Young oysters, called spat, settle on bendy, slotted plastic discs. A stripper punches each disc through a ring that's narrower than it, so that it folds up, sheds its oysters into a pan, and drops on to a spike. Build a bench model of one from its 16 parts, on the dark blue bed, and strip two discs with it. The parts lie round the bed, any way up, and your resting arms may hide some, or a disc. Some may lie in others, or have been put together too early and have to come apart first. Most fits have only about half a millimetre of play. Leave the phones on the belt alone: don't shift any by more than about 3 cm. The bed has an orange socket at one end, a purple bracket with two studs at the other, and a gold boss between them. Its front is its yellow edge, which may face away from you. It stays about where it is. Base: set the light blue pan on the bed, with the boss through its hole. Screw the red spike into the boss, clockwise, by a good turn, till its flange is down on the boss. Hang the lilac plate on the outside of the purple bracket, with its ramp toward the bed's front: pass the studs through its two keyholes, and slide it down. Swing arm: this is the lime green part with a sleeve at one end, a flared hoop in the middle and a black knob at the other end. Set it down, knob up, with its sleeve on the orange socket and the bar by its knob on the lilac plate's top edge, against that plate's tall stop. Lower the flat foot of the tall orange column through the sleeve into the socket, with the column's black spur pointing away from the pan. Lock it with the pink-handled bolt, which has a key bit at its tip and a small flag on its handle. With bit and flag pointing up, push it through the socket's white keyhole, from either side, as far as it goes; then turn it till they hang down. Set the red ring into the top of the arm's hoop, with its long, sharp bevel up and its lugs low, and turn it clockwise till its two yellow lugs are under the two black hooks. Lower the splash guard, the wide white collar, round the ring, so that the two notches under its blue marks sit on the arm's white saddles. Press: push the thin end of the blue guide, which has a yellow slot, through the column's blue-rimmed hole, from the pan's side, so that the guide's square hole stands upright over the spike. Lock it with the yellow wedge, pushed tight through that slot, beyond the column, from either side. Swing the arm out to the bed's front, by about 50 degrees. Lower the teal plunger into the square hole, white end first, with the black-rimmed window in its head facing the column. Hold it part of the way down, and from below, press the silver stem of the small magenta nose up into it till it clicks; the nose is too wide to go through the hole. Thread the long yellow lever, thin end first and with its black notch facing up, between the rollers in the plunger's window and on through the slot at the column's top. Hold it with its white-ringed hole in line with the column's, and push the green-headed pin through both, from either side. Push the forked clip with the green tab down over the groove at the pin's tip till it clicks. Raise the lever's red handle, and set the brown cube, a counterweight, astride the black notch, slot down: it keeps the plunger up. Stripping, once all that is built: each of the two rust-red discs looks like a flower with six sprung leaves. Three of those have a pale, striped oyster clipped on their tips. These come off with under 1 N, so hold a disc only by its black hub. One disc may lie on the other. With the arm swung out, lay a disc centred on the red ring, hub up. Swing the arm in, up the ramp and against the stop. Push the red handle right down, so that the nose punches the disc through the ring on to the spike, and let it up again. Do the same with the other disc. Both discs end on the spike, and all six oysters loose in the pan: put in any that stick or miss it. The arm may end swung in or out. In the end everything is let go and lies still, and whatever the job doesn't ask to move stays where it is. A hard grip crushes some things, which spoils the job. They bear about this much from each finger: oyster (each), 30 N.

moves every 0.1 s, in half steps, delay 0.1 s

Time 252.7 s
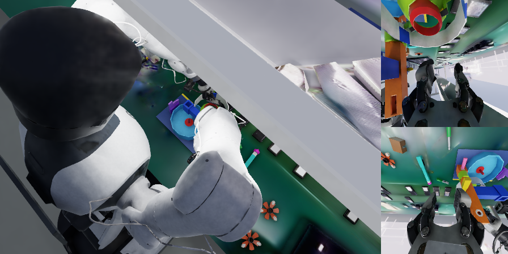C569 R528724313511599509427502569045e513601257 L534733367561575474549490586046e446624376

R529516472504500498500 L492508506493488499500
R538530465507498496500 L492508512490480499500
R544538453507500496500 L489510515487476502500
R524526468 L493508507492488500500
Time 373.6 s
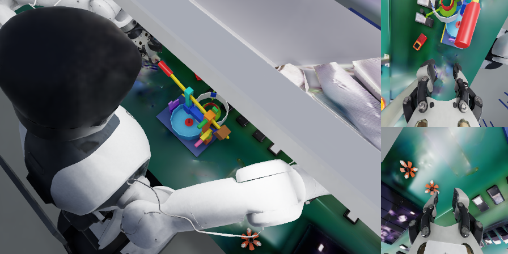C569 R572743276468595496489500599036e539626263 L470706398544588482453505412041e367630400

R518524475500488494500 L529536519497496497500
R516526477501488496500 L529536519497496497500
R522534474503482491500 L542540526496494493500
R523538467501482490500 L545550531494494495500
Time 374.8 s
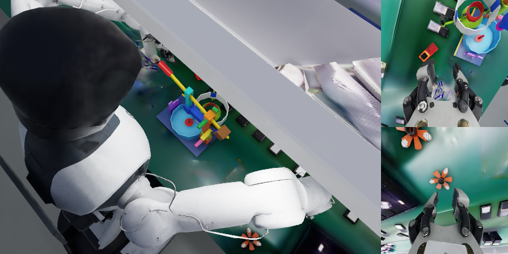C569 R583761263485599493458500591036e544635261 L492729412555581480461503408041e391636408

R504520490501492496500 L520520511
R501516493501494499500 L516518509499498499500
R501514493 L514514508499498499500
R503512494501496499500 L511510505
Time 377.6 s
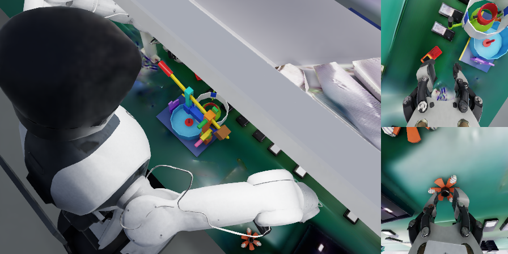C569 R583777261489599493450500587036e548646262 L497735415557580480464503407041e398640410

R500506497
hold
hold
hold
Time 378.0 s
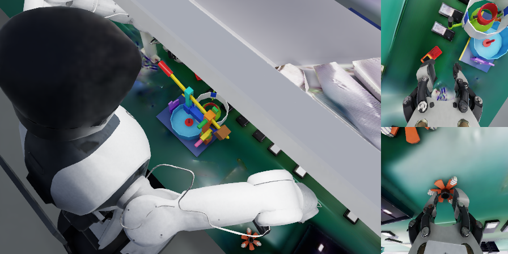C569 R583777260489599493450500587036e548647262 L497735415557580480464503407041e398640410

R500500500501500501464
R500500500501500501464
R500500500500500500477
R500500500500500500480
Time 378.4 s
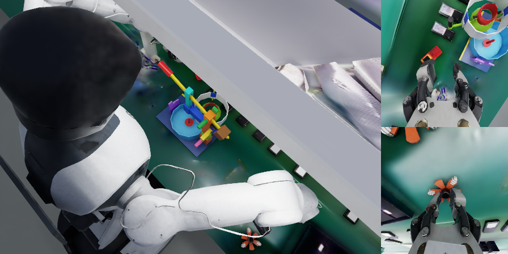C569 R583777260489599494450500587021e548646262 L497735415557580480464503407041e398640410

R500500500500500500480
R500500500500500500480
R500488500
R500476500
R503456500
R503444500
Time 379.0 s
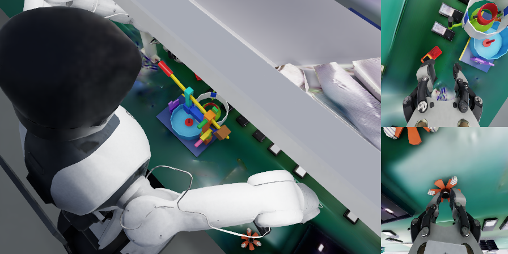C569 R582773260488599494450500587021e547644261 L497735415557580480464503407041e398640410

R504462501
R504486501
hold
hold
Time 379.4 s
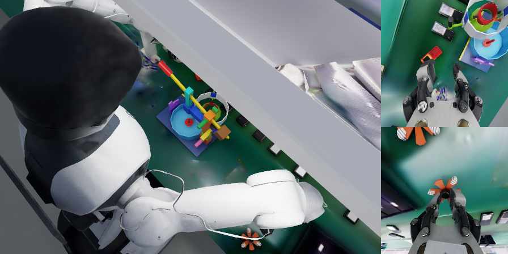C569 R583769260489599494450500587021e545639263 L497735415557580480464503407041e398640410

hold
R494496527494486500490
R486492556490472499490
R488494551494478500490
R487494549494476500490
R485492554490468499490
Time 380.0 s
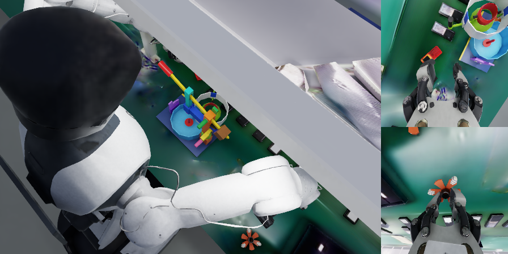C569 R581767269491599486437505577021e543638271 L497735415557580480464503407041e398640410

R481490573490464499490
R480490569489464500490
R480490566489462500490
R480488566490462499490
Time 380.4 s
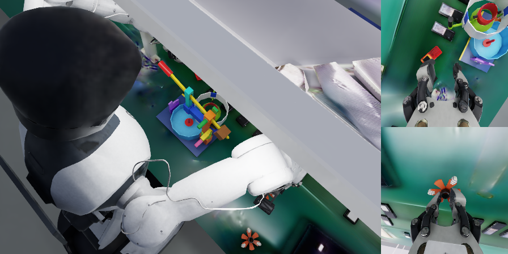C569 R578765283497597477419511557021e538637282 L497735415557580480464503407041e398640410

R478488564490464499490
R478488564489464500490
R477488566490462502490
R478486567492462500490
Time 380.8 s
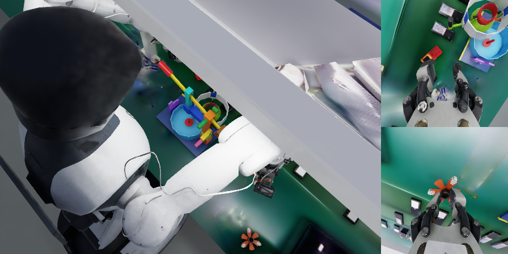C569 R573762296504595469407514533021e532636292 L497735415557580480464503407041e398640410

R478484567492464500490
R477484569492464500490
R474484569492462500490
R471482569493462502490
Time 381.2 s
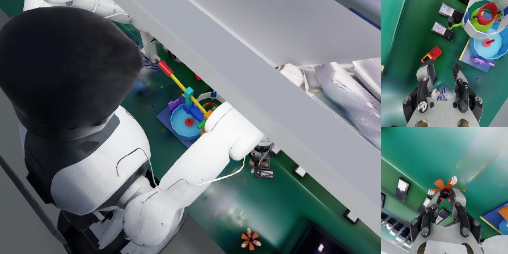C569 R569758309512593465401515506021e525635300 L497735415557580480464503407041e398640410

R483488544496478502490
R486486544496480499490
R479482554492472500490
R479486549496476502490e489498509
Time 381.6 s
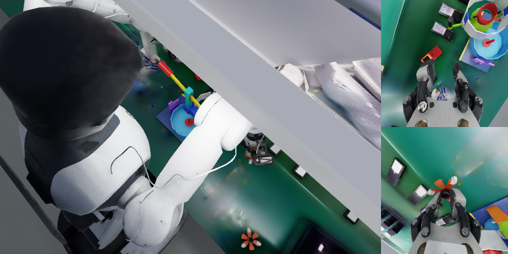C569 R565755318518591463402514486021e520635305 L497735415557580480464503407041e398640410

R482484546497478500490e493496504
R475480553494474500490
R478484550496478502490
R479480549494476500490
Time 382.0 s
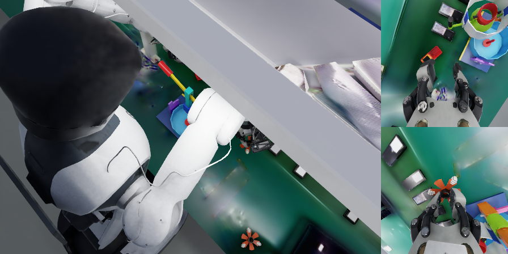C569 R560752328524590464405513470021e516635307 L497735415557580480464503407041e398640410

R476474555493472499490e490498505
R475478550496478499490e501498499
R472480550499480501490
R474474555497474500490
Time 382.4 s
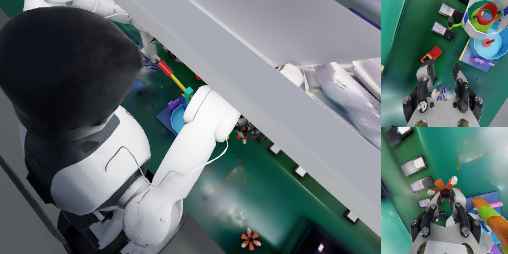C569 R556748336530588464412511454021e514635309 L497735415557580480464503407041e398640410

R475474553497476500490
R472476550499478501490e501500499
R465478555499474501490e508502497
R458482557502476507490
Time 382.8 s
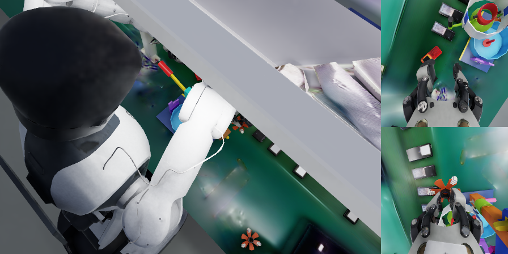C569 R551742347537587468422510438021e511634310 L497735415557580480464503407041e398640410

R451492553505480513490
R447498551506480517490
R449500546508482515490e514504494
R448506539511488521490e524506489
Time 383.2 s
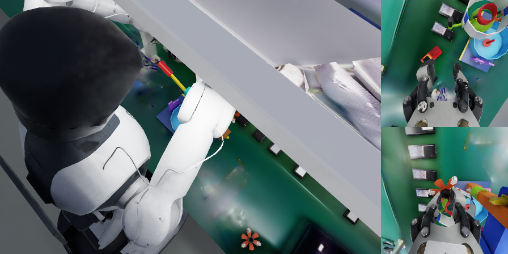C569 R541741357533591476431506427021e512634310 L497735415557580480464503407041e398640410

R442514533512494528490
R453512524511494521490
R462508520509496517490
R465508514506498517490
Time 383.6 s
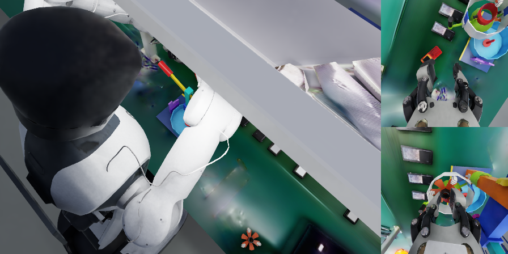C569 R531744362519597484434501425021e515635308 L497735415557580480464503407041e398640410

R469506512506500514490
R473506511506500511490
R479504508505500510490
R483504506503500508490
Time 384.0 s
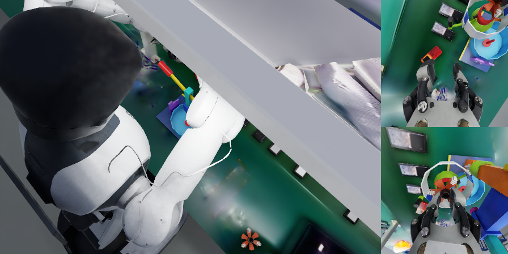C569 R525745365511599488434498425021e516636308 L497735415557580480464503407041e398640410

R490502505503500506490
R496506502
R500510500
R500514500
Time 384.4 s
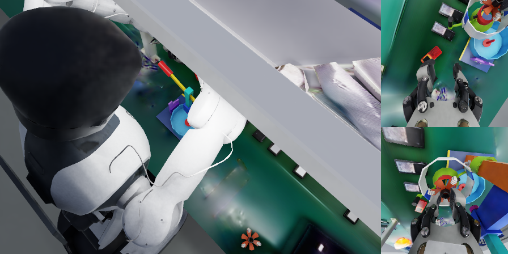C569 R524746365508599489435497424021e517636308 L497735415557580480464503407041e398640410

R500514500
R500510500
R500506500
hold
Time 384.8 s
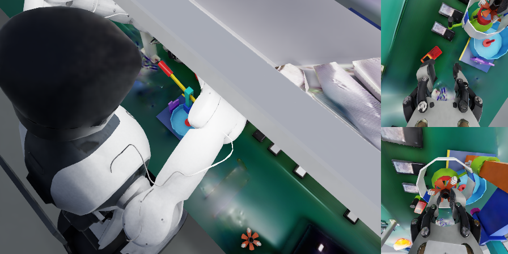C569 R524748365508599489435497424021e517638308 L497735415557580480464503407041e398640410

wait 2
R501504501
R499510501
R497510500
R497510500
R500512500
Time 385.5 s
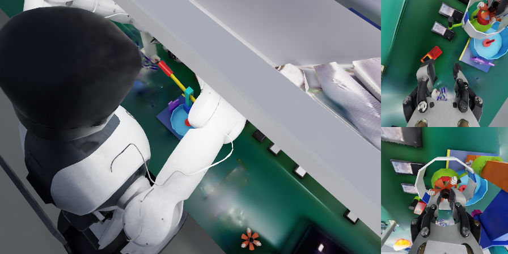C569 R524750365508599489435497424021e517639308 L497735415557580480464503407041e398640410

R499510499
R499506499
hold
hold
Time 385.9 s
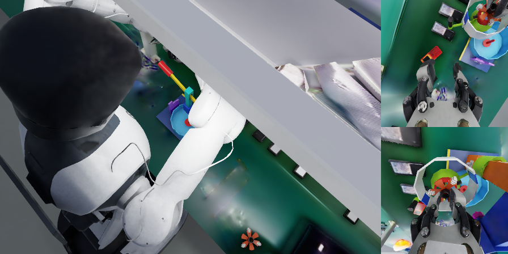C569 R524751365508599489434497424021e517639309 L497735415557580480464503407041e398640410

hold
hold
R500500500500500500514
R500500500500500500510
R500500500500500500508
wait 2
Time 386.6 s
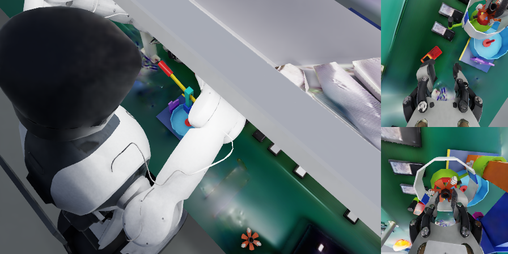C569 R524751365508599489434497424030e517639309 L497735415557580480464503407041e398640410

hold
R499482501
R497466503
R496454507
R496452507
R528468493494502489500
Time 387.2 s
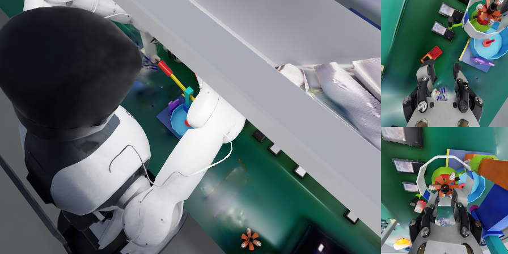C569 R523744365508599489434497425030e516636308 L497735415557580480464503407041e398640410

R559482481488502475500
R545494484491502480500
R543490483491504480500
R559484473489508473500
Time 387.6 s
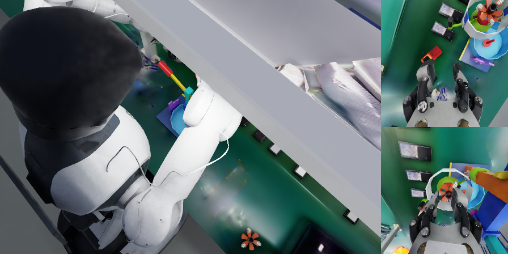C569 R533742361522596481433501426030e514635309 L497735415557580480464503407041e398640410

R550486479492506479500e503502500
R544492470494510483500e513504495
R548498460492516485500
R548500457491516483500
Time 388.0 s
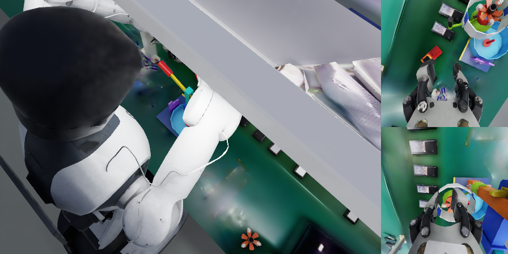C569 R543740355535590473428507431030e514635308 L497735415557580480464503407041e399640410

R542508458497518489500 L525506485496496493500
R537516452500522494500 L551512469493492488500
R538518445500524497500 L560518460493492488500
R524512462499516499500 L537514472496494493500
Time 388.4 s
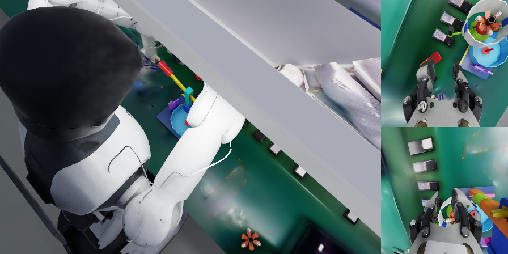C569 R552742346536587467419511442030e517636307 L506736411564574480468502405041e402643410

R519514465500516500500 L536518473496494493500
R521522460504520501500 L550524467494492489500
R527526448504524501500 L557530460491492489500
R517516464503516500500 L535522475493494493500
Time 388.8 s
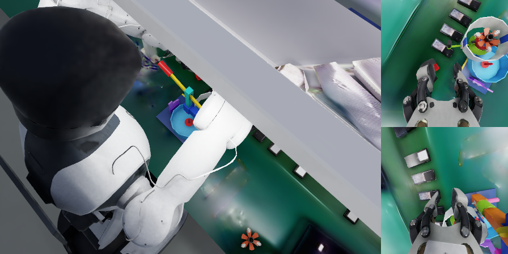C569 R556746338531588464412513454030e521636304 L516740405570569481474500403041e408648410

R516514466504516501500 L532530478494494492500
R517518461506520503500 L539538479495490487500
R523516458504522501500 L536544471495492490500
R516514468504516501500 L528538476496494493500
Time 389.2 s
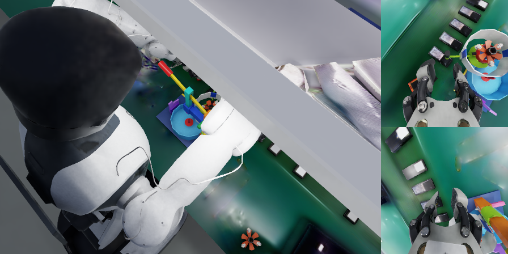C569 R560749331526589463407514466030e525636300 L523746400576563483479499402041e414654409

R512512470504514501500 L517520488496496496500
R510510471503514500500 L504508496
R511506477503512500500
R508506483503510500500
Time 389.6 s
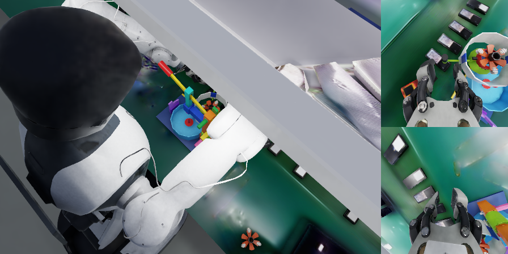C569 R562751326523590463404514474030e528637297 L525749399577561483481497402041e416657409

R508504486503508500500
R507504487501506501500
R505502489501506501500
R504502490503506500500
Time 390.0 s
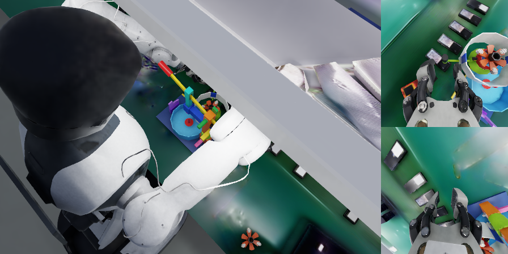C569 R563752323521591463403514479030e530637296 L525749399577561483481497402041e416657409

R504502490503506500500
R505502489501506501500
R505500494
hold
